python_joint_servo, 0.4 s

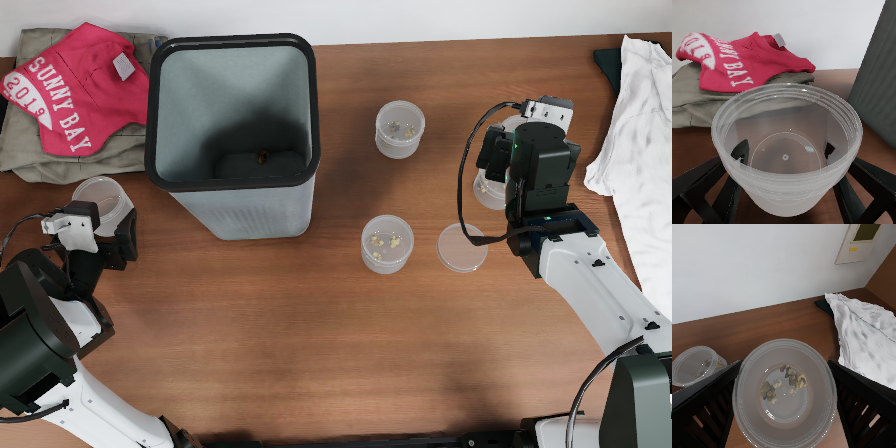R joints 5 87 51 5 20 11, 441 -263 177, 83 -27 -49, -30 -95 1, 83. L joints 36 120 35 62 44 15, 400 402 46, 95 -16 -27, -15 -99 3, 80. Camera 26 37 922, 36 -1 -93, -4 -100 0
right.servo_j([0.089, 1.523, 0.885, 0.090, 0.354, 0.191])
right.gripper.move(0.083)
left.servo_j([0.635, 2.087, 0.611, 1.076, 0.765, 0.267])
left.gripper.move(0.080)

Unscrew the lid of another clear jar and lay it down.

right.servo_j([0.145, 1.331, 0.776, -0.007, 0.259, 0.156])
right.gripper.move(0.043)
left.servo_j([0.647, 2.231, 0.658, 1.205, 0.755, 0.306])
left.gripper.move(0.045)
